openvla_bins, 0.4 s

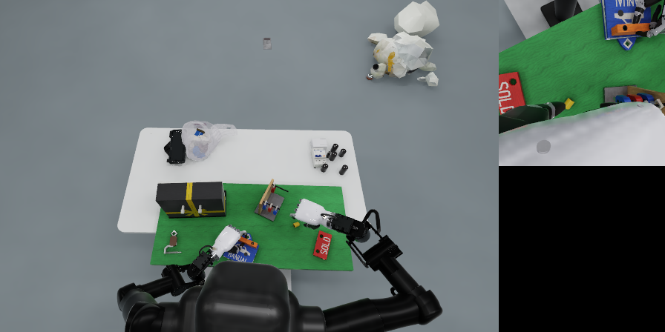R 199 219 1071, -31 58 75, -85 -53 6, 39, tips -56 109 187, -62 171 204, -63 120 151, -83 124 141, -103 129 132. L -20 329 1193, 76 29 58, 37 -93 -2, 19, tips 36 116 187, 39 173 198, 43 126 147, 64 131 139, 85 135 132. Camera 1286, 1 -47 -88

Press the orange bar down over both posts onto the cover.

128 128 128 128 128 128 120 128 128 128 128 128 128 128 128 128 128 128 128 128 128 128 129 126 124 128 128 128 0 128 128 128 128 128 128 128 128 128 128 128 128 128 128 128
